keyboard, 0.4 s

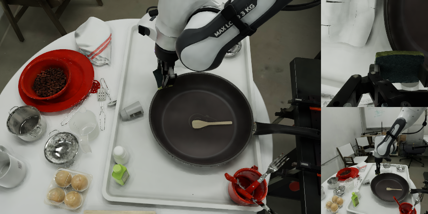R 3 685 454, -12 99 -4, 24 -1 -97, 58. Camera 785, -1 89 45, 100 1 0

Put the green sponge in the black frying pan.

> d43 f1 s16 q2 l1 x40
